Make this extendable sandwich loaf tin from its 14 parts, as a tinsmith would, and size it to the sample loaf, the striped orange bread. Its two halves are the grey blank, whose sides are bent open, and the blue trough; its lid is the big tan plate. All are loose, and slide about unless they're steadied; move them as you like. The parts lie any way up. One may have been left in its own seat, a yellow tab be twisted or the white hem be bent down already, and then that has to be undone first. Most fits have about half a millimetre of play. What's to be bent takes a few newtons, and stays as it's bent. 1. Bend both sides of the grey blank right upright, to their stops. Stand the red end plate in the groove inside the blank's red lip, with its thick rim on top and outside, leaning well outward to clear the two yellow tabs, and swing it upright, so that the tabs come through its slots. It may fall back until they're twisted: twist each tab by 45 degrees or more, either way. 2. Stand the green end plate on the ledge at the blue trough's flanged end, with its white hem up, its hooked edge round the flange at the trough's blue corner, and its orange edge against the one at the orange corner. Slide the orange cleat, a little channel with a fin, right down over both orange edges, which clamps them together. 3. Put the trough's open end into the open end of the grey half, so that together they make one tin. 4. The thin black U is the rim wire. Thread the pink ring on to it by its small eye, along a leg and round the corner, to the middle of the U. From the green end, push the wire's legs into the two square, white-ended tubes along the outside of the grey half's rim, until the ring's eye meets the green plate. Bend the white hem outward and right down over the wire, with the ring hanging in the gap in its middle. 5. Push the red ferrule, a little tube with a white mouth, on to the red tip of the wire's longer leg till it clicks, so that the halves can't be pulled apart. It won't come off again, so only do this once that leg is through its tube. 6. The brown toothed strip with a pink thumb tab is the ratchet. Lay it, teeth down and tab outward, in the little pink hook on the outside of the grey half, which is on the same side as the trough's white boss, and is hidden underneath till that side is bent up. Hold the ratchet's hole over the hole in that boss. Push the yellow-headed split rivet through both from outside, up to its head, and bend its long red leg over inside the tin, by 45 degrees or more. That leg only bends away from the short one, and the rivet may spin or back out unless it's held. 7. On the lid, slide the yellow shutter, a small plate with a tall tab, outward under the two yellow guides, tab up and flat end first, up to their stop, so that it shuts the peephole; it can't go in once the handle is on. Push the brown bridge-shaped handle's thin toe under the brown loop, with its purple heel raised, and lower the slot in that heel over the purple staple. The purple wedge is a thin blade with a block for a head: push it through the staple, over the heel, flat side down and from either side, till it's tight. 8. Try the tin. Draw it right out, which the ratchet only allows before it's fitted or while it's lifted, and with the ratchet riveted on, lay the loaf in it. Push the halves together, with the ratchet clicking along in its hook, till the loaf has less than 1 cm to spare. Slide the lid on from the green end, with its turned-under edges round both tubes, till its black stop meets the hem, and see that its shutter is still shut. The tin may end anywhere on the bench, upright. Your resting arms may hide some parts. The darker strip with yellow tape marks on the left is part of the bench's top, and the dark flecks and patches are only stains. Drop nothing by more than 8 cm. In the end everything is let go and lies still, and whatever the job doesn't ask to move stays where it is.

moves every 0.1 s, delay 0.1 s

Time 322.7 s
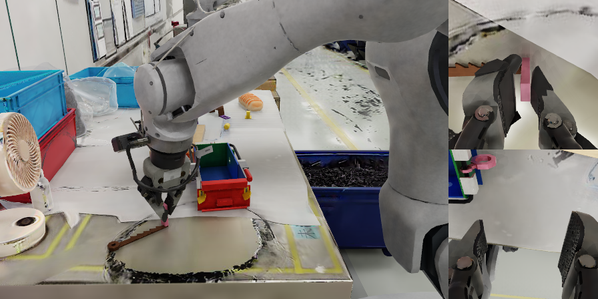C522 R488560486498600501482498598063e555472521 L473595404483597519578501563007e546497363

hold
R503505511500492500500 L500500500500500500514
R505510522499484501500 L500500500500500500513
R507513529498482501500 L500500500500500500510
R507513529497482501500
R507513529498482501500 L502491498
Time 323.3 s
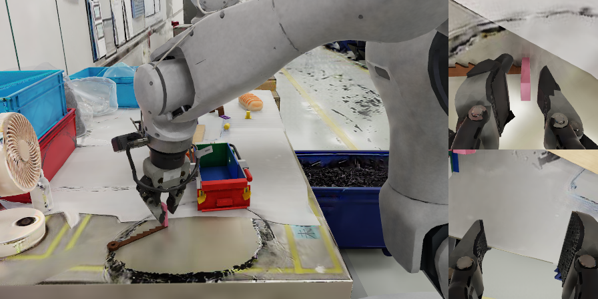C522 R490565495496600499456499590063e557472527 L473595404483597519578501563018e546496362

R507513529498482501500 L503482496
R508512528498482501493 L504475493503499503500
R507513529497482501493 L505474493506500505500
R507513528497482501479 L505485493510500508500
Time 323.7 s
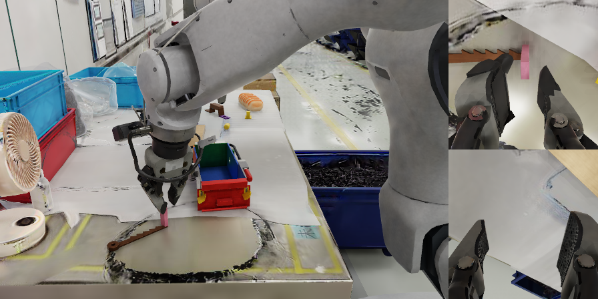C522 R493570506494600495433500574057e560473536 L474587402480595523578501563018e550493357

R507513529498483501483 L505495494513500511500
R508513528498483502483 L507502492514499511500e526514460
R508513528497482502491e509511529 L507502493515499511500e527519462
R508513527497482501495 L507502495516500512500
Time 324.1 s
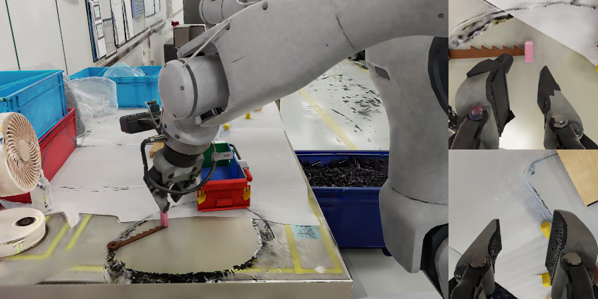C522 R496575518493599491415499552035e563476546 L475586400465584541578501563018e559496344

R507513527497483501500 L507503495515500512500
R507514527497482501500 L507503493515499511500
R507513525497484501500 L507504493514499510500
R505509516498491500500 L505504495509499506500
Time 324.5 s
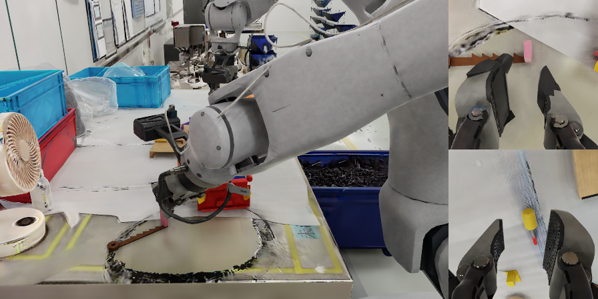C522 R499580528494599486404498528034e567481555 L477586398452566558578501563018e567502334

R504508513498493500500 L505503496507500505500
R503507513499491501500 L503500498507500506500
R503507512498492501500 L504502496507500505500
R502505508498493501500 L503502497506500504500e508512494
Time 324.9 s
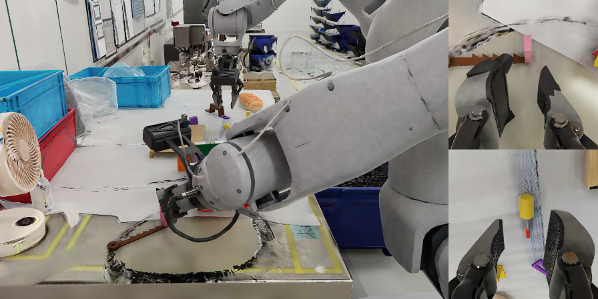C522 R501583533496599485401498516034e569485561 L478587397448556564578501563018e571507330

R501504507499495500500 L502502497504499503500
R500502503 L502501496507499506500
L503500496510500508500
L504504493509500506500
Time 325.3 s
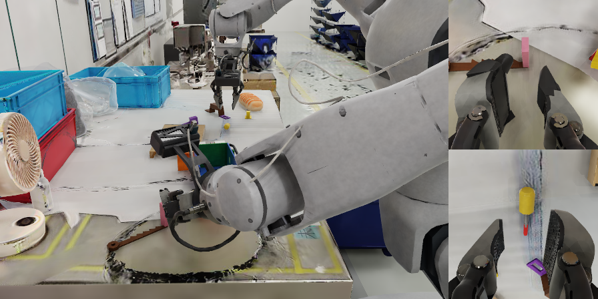C522 R501584535496599484401498511034e570488563 L479587397444544570578501563018e573511329

L504503494509500507500
L504502494510499508500
L504504493509499507500
Re500495496 L502504495505499504500
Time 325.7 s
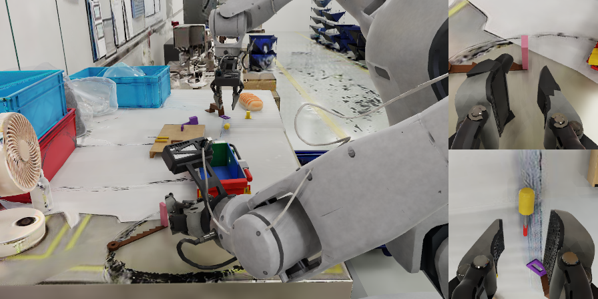C522 R501584535496599484401498511034e570488563 L480587395440528575578500563018e573515328

Re500495496 L500502498
hold
hold
hold
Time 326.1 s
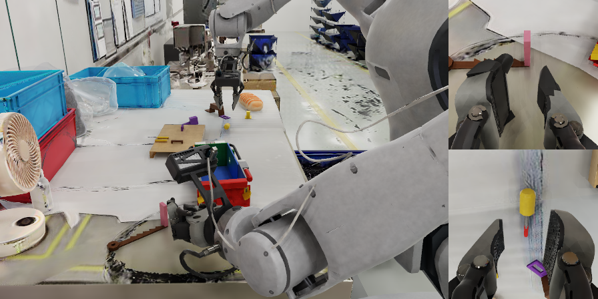C522 R501584535497599483401498511034e570487563 L480588394439527575577500563018e573517328

hold
hold
hold
hold
R500512497499501500500 L493503510
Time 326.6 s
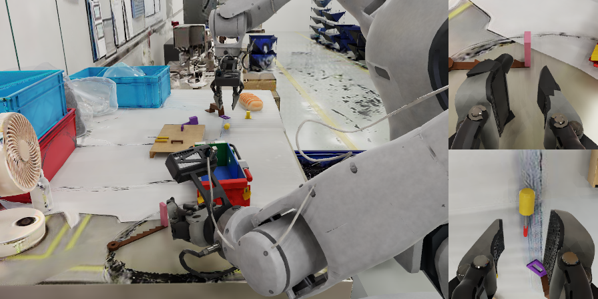C522 R501584535496599484401498511034e569487563 L480588394439526575577500563018e572517329

R499521495 L486506517500499500500
R502524495 L486507519
R501517496 L491505512
R501513497 L493504509499499499500
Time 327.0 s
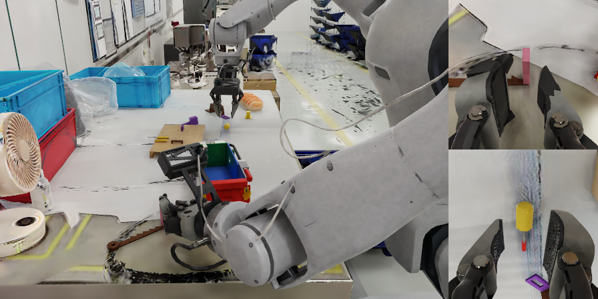C522 R501591534496599483401498512034e567489562 L476589401438526574577500564018e568518332

R500512497e494500495 L493504507
R500511497e494499494 L494503508
R501509500 L494503506
R501508500 L495503505
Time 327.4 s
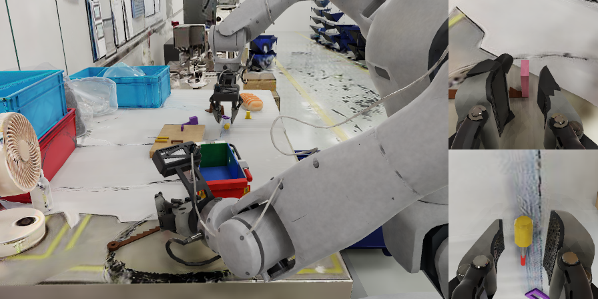C522 R500595533496598483401498512034e565490561 L473590404438527574576500564018e565519333

R501507499 L496503503e499506501
R501506499 L497503503e499506501
R500506499 L497502503
R500506498e496498495 L496502503
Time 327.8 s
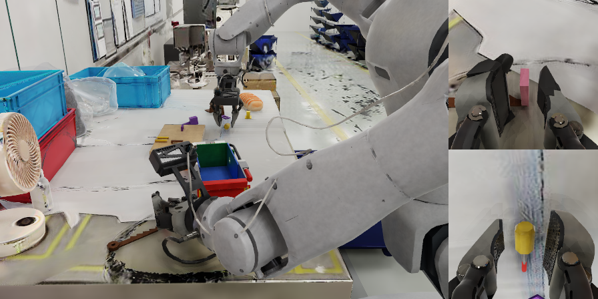C522 R500597533496598483401498512034e564491561 L472591406438527574576500564018e564521334

R500504498e497496494 L497501502
R501502501501501500467 L499501500500499500481
R500501500500501500467 L500501499500499500481
R501500500500500500479 L500501500501500500492
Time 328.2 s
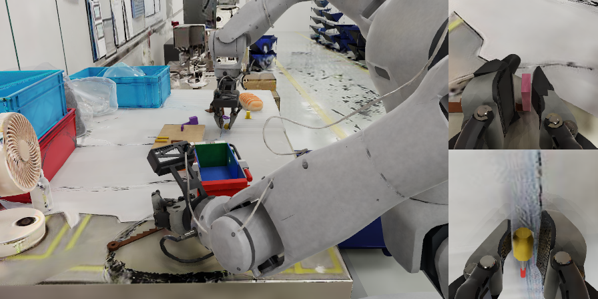C522 R500598533495598483401498513017e563490559 L471591406438527573576500565007e563521335

R501500500500500500485 L500501499500500500494
R501500500500500500485 L500502499500500500494
R500500500500500500485 L500501499500500500494
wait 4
R500491500 L500492500
R500483500 L500483500
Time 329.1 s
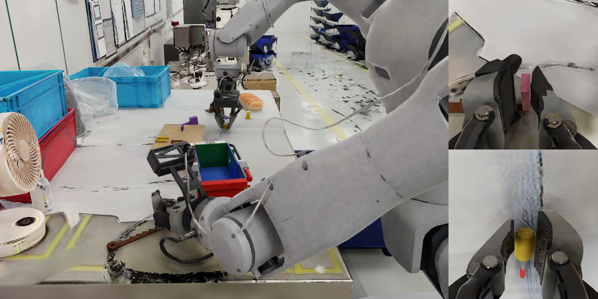C522 R500597533496598483401498513017e564489559 L471591406438527573576500565007e564520334

R499477500 L499475500
R499477500 L498473500
R499486500501477504490 L498482500486506518494
R499495501501453508490 L498491500471512535494
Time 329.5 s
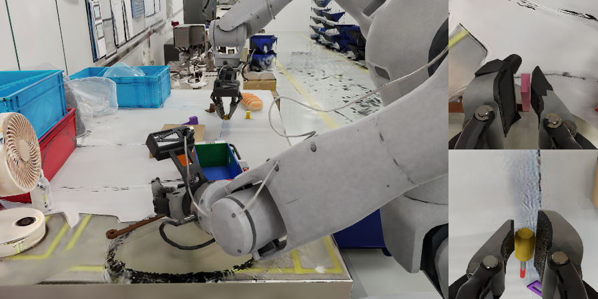C522 R500589533495599485400496501017e566488561 L471583406437527573577514562007e566517333

R501500497499444508490 L500497501465515539494e503501498
R502500498500437509490 L501497503465515539494e503502498
R505500500502428509490 L499495501467514540494
R507501502504419510490e497486489 L501498501466514539494
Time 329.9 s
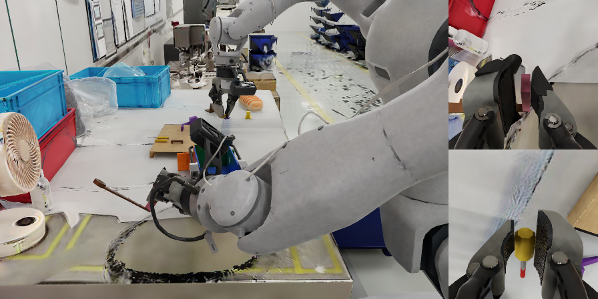C522 R497589532492598480414483451017e569491564 L470583405437525573557579522007e566516332

R520501491502432509490e504486494 L507495506477513521494
R534501482501448506490e511490502 L513491510488511503494
R535501473497469504490 L513486510493509499494e508490495
R525499467492488504490 L513486509493508499494e509492495
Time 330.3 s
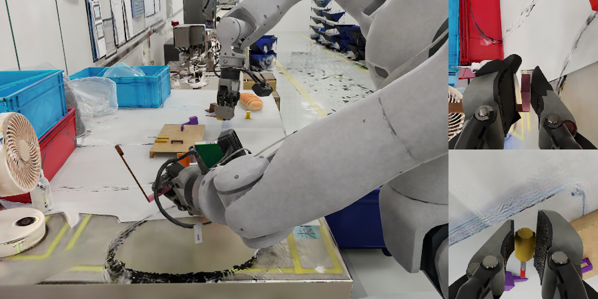C522 R505590524495597475462475411017e571489565 L474582407445534576544590492007e567512333

R518499468491493505490 L513487510493508498494
R518499468491493505490 L512486511493508498494
R517498467491493505490 L513488510492508498494
R518498466491493504490 L514490510491508498494
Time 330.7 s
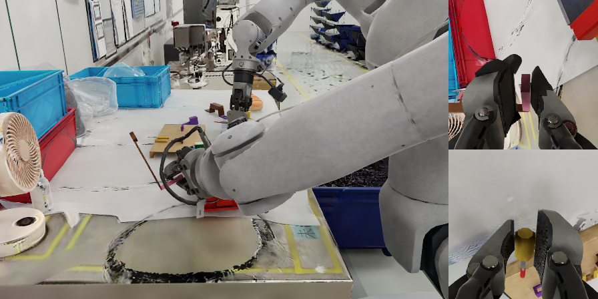C522 R512590512491592463473462412017e576492569 L480579411455545577546586477007e569507332

R518498467491493503490 L514490510492508499494
R518498467491492503490 L514492511492508499494
R518499467491491502490 L515494511491508498494
R518500468491492501490 L514494512491508498494
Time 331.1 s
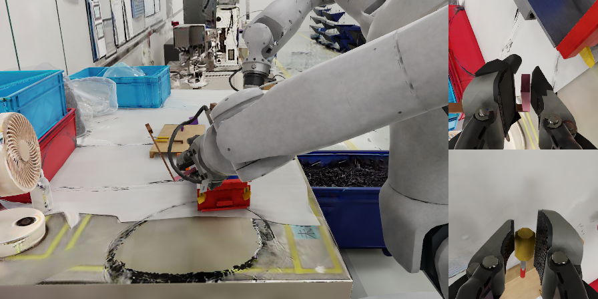C522 R518589498491586451485450415017e577495571 L486578413465556575545580461007e569503332

R518500468492492501490 L514494511490507498494
R519500467492491501490 L515495511490507498494e499492503
R519500468492490501490 L514495511490507499494e499493503
R519501468493490500490 L513495512491506499494
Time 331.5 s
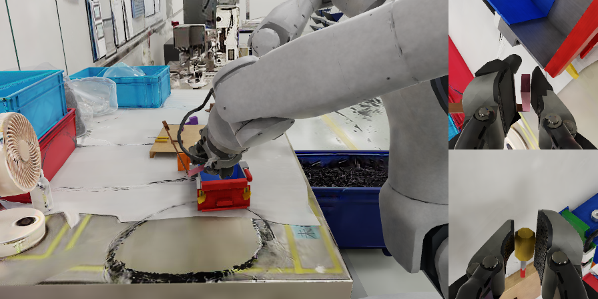C522 R525589485496580440496440420017e574497570 L493577416474568568543571445007e568498334

R519501467493490499490 L514495512490506499494
R519500468493490499490 L514496512490506499494
R519501468494490499490 L514496512489506500494
R520501467494489498490 L515497512488506500494
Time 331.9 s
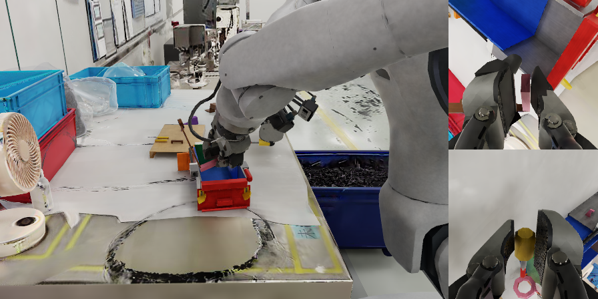C522 R531588473505573432506432427017e567498567 L499577420480579558540561432007e566494337

R518501470495490498490 L514496511490506500494
R507509478497493499490 L517497512488506500494
R498515483498495500490 L520498514484506500494
R497512491 L522498518483507501494
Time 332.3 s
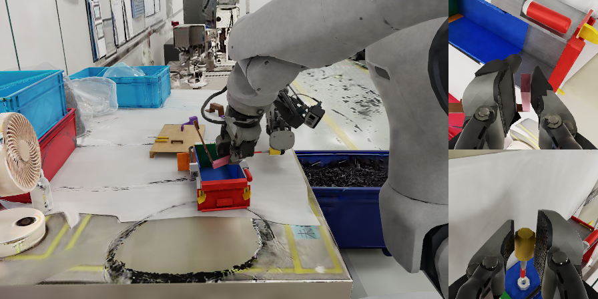C522 R534591463513569429513428432017e560499562 L506577423484589543535546418007e563488343

R500505497 L521499517483507502494e488480526
L522501516484506502494
L523502516484506503494
L523505515483506504494e490472544
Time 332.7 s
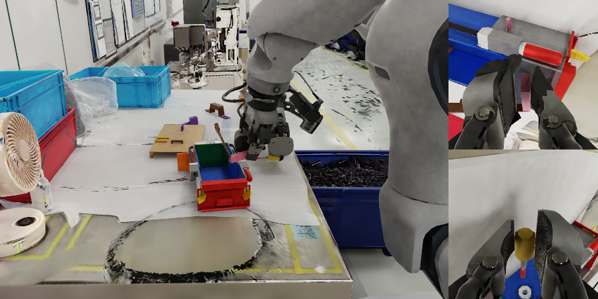C522 R534592463514569429513428432017e558500560 L514578428483596521528525407007e559480356

L523507516483506504494e492469553
L520510512483506505494
L519512511484506505494
L515515510488504503494e498486551
